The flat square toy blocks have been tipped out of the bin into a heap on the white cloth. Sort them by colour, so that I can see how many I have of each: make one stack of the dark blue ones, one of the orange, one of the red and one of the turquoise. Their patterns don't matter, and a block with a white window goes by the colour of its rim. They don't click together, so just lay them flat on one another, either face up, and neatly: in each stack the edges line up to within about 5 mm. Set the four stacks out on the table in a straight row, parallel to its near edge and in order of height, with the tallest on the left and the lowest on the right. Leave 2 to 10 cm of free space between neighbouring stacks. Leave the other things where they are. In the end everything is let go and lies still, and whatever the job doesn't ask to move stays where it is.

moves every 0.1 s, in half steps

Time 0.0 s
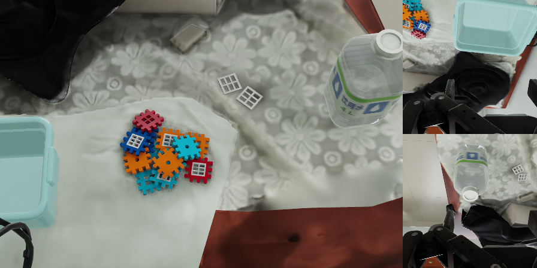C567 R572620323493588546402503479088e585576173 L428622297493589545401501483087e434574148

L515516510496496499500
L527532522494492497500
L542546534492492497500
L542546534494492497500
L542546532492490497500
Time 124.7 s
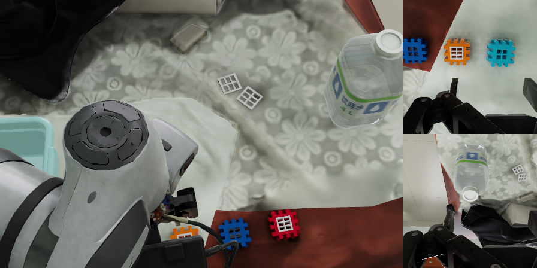C567 R572620323493588546402503479088e585576173 L482682293500600501402500483083e435548208

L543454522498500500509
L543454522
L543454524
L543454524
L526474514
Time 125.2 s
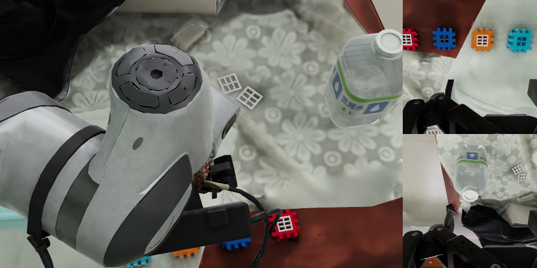C567 R572620323493588546402503479088e585576173 L493671299501600501402501483087e436548210

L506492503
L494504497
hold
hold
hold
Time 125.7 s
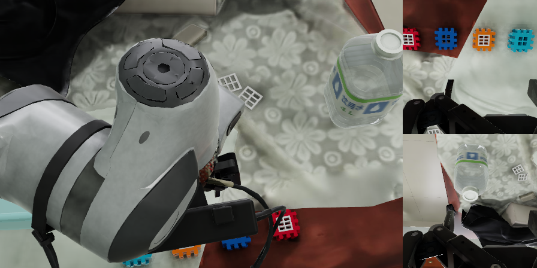C567 R572620323493588546402503479088e585576173 L494670299500600500402500483087e436548210

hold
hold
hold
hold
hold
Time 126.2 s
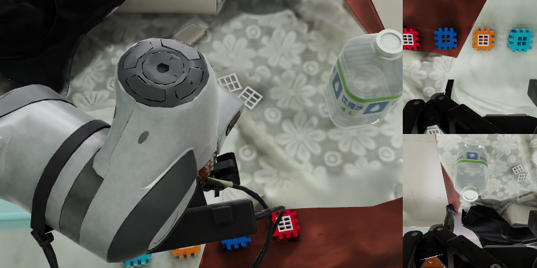C567 R572620323493588546402503479088e585576173 L493670299500600500402500483087e436548210

hold
hold
hold
hold
hold
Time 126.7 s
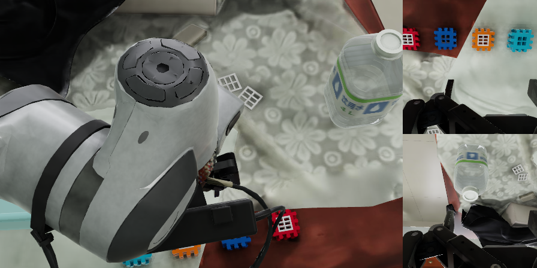C567 R572620323493588546402503479088e585576173 L493670299500600500402500483087e436548210

done
